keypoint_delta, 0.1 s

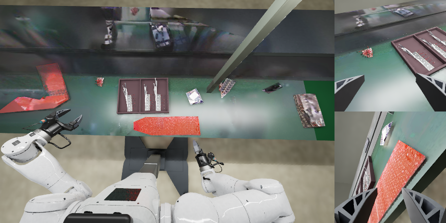R 185 866 -38, -25 38 89, 44 87 -25, 39. L -542 698 136, 31 60 74, 91 2 -40, 90. Camera 938, 0 98 21, 100 0 0

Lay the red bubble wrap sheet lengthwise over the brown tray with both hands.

R509530479509468508498484513
